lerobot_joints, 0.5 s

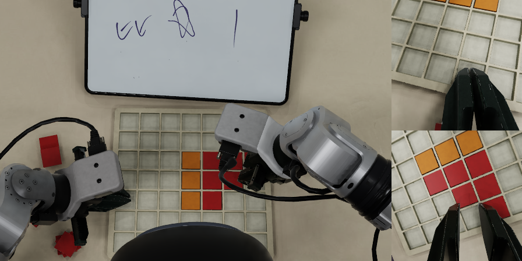R joints -57 -52 46 -9 33 70 46, 283 -87 39, 9 43 -90, 91 -39 -10, 19. L joints -29 45 -29 -5 -11 28 -58, 260 79 14, 14 -70 -70, -98 -18 -1, 2. Camera -4 7 864, 39 -3 -92, -4 -100 2
{"right_j1.pos": -57.3, "right_j2.pos": -51.5, "right_j3.pos": 45.7, "right_j4.pos": -8.8, "right_j5.pos": 32.6, "right_j6.pos": 70.3, "right_j7.pos": 45.5, "right_grip.pos": 23, "left_j1.pos": -28.8, "left_j2.pos": 45.1, "left_j3.pos": -28.7, "left_j4.pos": -5.4, "left_j5.pos": -10.8, "left_j6.pos": 27.9, "left_j7.pos": -57.8, "left_grip.pos": 3}

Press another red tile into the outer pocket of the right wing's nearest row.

{"right_j1.pos": -45.9, "right_j2.pos": -52.9, "right_j3.pos": 27.2, "right_j4.pos": -5.5, "right_j5.pos": 36.7, "right_j6.pos": 74.9, "right_j7.pos": 31.9, "right_grip.pos": 42, "left_j1.pos": -28.8, "left_j2.pos": 45.0, "left_j3.pos": -29.2, "left_j4.pos": -5.3, "left_j5.pos": -10.9, "left_j6.pos": 28.6, "left_j7.pos": -58.1, "left_grip.pos": 3}
